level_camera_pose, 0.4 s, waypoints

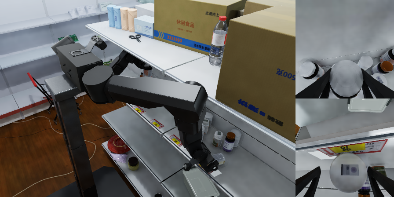R 296 837 698, 60 77 20, -32 0 95, 83. L 1 650 1344, 75 55 36, 43 0 -91, 48. Camera 870, 0 56 83, 100 0 0
R574709424560577520468500595083 L500662586575555536543500409048

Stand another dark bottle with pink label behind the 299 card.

R575711426561577521468500595085 L483665589574559534542500409006
